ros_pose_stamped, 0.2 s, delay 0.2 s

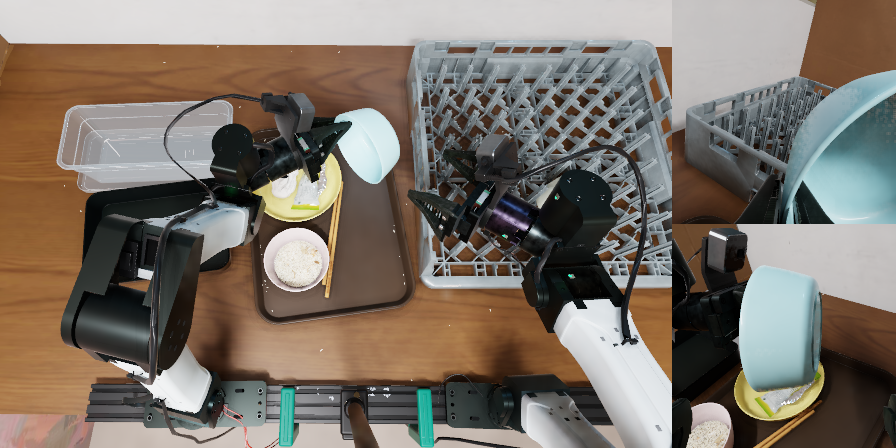R 317 -103 249, 59 79 -18, 76 -62 -21, 91. L 423 25 210, 49 -87 1, -85 -48 22, 6. Camera 63 34 786, 32 0 -95, 1 -100 0
right_pose: {position: {x: 0.3168, y: -0.1027, z: 0.2487}, orientation: {x: -0.718, y: -0.267, z: -0.540, w: 0.347}}
right_gripper: {position: 0.0910}
left_pose: {position: {x: 0.4229, y: 0.0251, z: 0.2104}, orientation: {x: 0.642, y: -0.284, z: 0.572, w: 0.424}}
left_gripper: {position: 0.0060}

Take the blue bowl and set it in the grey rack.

right_pose: {position: {x: 0.3164, y: -0.1022, z: 0.2481}, orientation: {x: -0.719, y: -0.268, z: -0.539, w: 0.347}}
left_pose: {position: {x: 0.4241, y: 0.0251, z: 0.2183}, orientation: {x: 0.636, y: -0.286, z: 0.579, w: 0.422}}
left_gripper: {position: 0.0000}
